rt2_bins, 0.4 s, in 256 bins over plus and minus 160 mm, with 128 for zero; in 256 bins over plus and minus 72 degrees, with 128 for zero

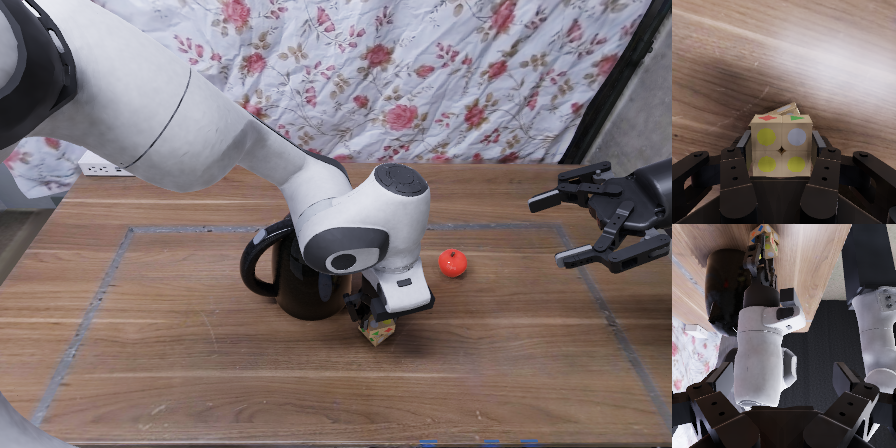R 340 -232 338, 1 87 -50, -100 1 0, 85. L 386 -53 51, -1 -1 -100, -26 97 -1, 46. Camera 11 42 688, 70 -2 -72, -1 -100 2

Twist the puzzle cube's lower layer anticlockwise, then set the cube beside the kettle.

0 128 128 128 128 128 128 0 127 128 127 128 128 128 236
